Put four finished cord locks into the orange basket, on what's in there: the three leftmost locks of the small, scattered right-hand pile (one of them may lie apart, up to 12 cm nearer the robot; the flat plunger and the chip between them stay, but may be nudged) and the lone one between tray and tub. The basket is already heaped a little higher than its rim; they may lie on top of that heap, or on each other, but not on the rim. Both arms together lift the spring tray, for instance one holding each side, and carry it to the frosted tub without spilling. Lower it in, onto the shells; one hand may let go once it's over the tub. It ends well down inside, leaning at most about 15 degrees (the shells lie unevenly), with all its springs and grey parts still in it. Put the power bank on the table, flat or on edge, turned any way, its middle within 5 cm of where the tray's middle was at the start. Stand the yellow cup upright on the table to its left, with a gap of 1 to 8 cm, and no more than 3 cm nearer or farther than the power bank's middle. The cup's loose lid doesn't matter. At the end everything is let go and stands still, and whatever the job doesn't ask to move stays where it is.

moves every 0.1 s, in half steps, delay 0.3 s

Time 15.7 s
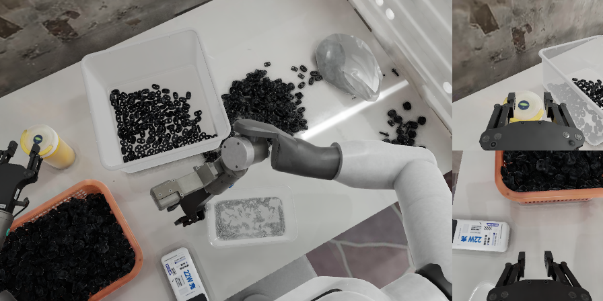C573 R474727281443575465449501586028e590686297 L395702315512519597599500488041e438699188

R566506530503500495500
R568506531501500494500
R564504529501498494500
R566506530501500494500
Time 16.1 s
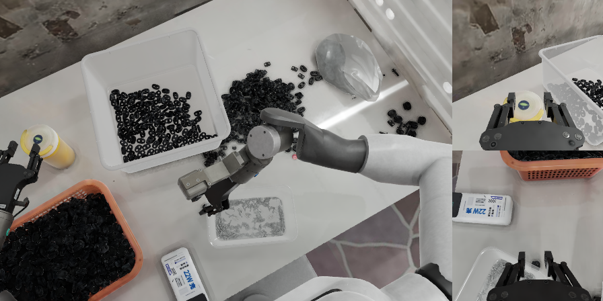C573 R487729286446577466448502586028e601682297 L395702315512519597599500488041e438699188

R567504528503500495500
R569504529503502495500
R567504528503502495500
R570504527502502492500
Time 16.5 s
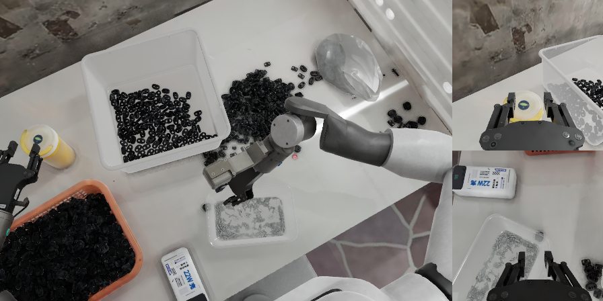C573 R501730292449580466448503585028e611675296 L395702315512519597599500488041e438699188

R568504526502500492500
R567504528504502493500
R567504528504502493500
R567502528504502493500
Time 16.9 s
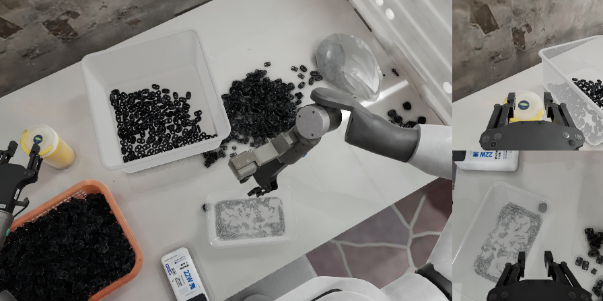C573 R514731298453582468448504586028e620668293 L395702315512519597599500488041e438699188

R568502526501504494500
R570504527502504492500
R569504529504504493500
R569502529504504493500
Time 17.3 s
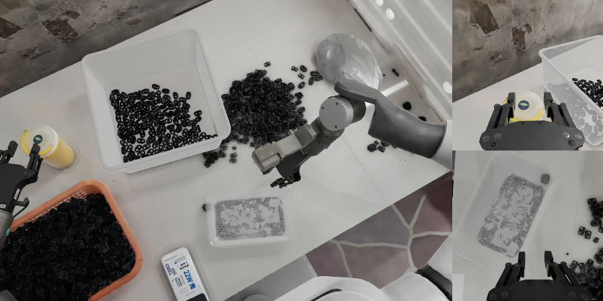C573 R528732303456585471450504587028e627660290 L395702315512519597599500488041e438699188

R570504530504504493500
R569504529504504493500
R570504527504504493500
R570502527503504495500
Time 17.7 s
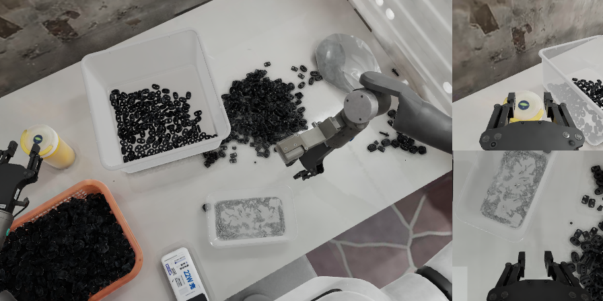C573 R542733308460588474452504588028e633651287 L395702315512519597599500488041e438699188

R570502527503506495500
R570504527504506493500
R571506525504506493500
R571506525503506495500
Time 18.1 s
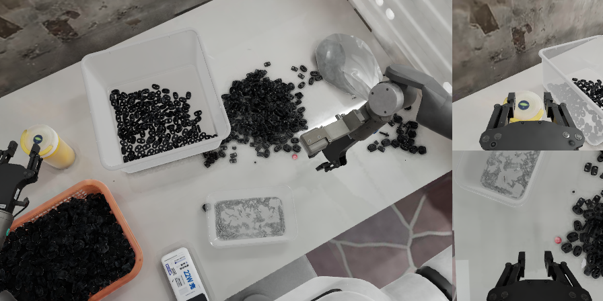C573 R555733314463590477455504589028e637642284 L395702315512519597599500488041e438699188

R572506526503506495500
R572506526504506493500
R571506525504506493500
R570506523503506495500
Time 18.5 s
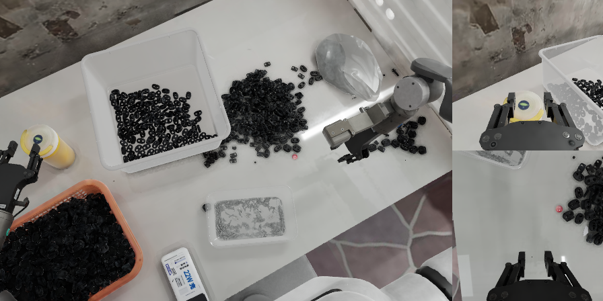C573 R569734319465592481458503591028e639635281 L395702315512519597599500488041e438699188

R572506524503506495500
R569506524503504495500
R542504514
R534506512504504497500
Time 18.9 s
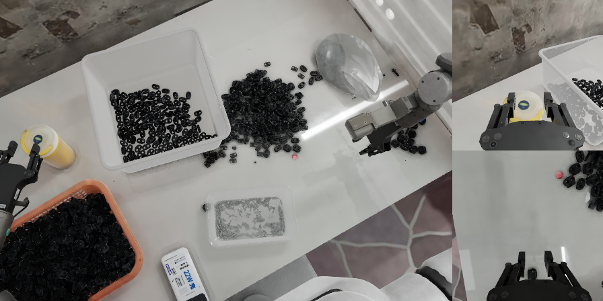C573 R583735324468594485461502592028e639630279 L395702315512519597599500488041e438699188

R534510512
R540510511502504496500
R531510510
R524506506
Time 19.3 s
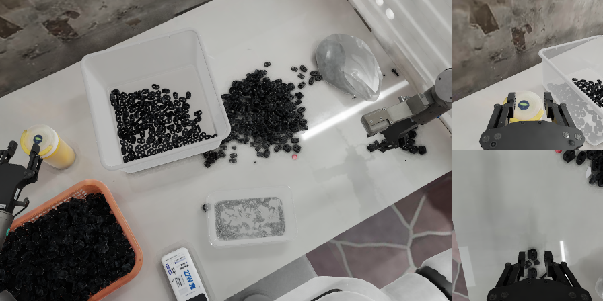C573 R591736328469594488463500593028e640628278 L395702315512519597599500488041e438699188

R519506506501502498500
R516506504
R514504503
R506508501
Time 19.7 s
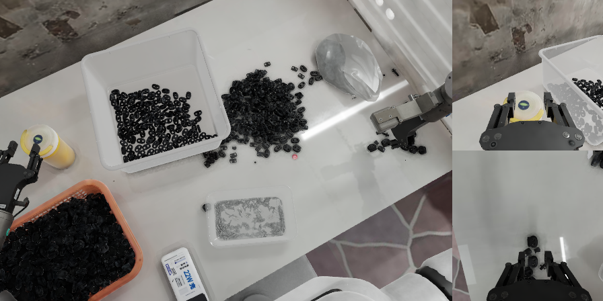C573 R596738329470595489465500594028e640627278 L395702315512519597599500488041e438699188

R501512498
R496512498
R501508498
hold
